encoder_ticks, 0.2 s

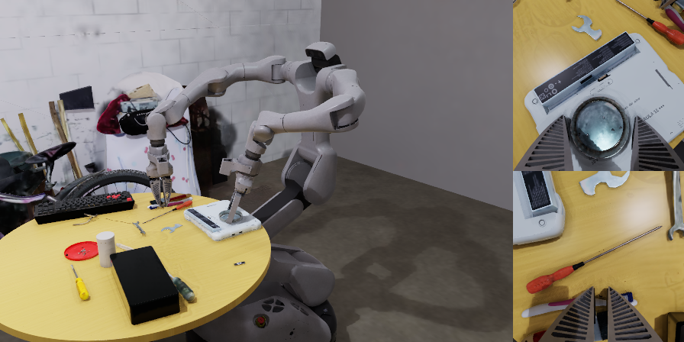R joints 4 -16 -116 -47 36 -34 64, 373 -150 27, 1 6 -100, 99 -16 0, 18. L joints 0 61 102 -124 -124 43 49, 207 116 44, 29 -17 -94, -51 -86 0, 105. Base. Camera 959 1580 816, -48 -81 -34, -86 51 0
2098,1870,730,1512,2457,1660,2772,18,2052,2739,3210,642,637,2540,2602,105,0,0,2048

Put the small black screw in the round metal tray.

2098,1870,730,1512,2457,1660,2772,19,2047,2741,3209,639,632,2540,2605,105,0,0,2048
